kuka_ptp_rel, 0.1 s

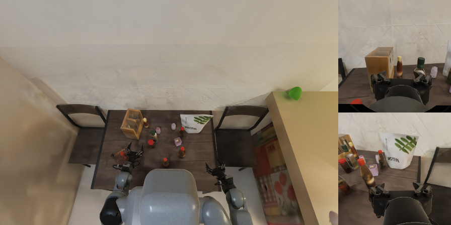R joints 43 -62 -107 139 40 -20 -18, 288 -320 206, 77 24 -59, 29 -96 -2, 89. L joints 98 -74 -35 -129 -12 18 1, 414 229 204, 95 -11 -29, -12 -99 -1, 89. Camera 34 -47 1394, 48 3 -88, 2 -100 -2

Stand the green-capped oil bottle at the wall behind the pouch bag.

R: PTP_REL {A1 1.61, A2 2.61, A3 0.68, A4 -0.48, A5 1.40, A6 -2.16, A7 -0.56}
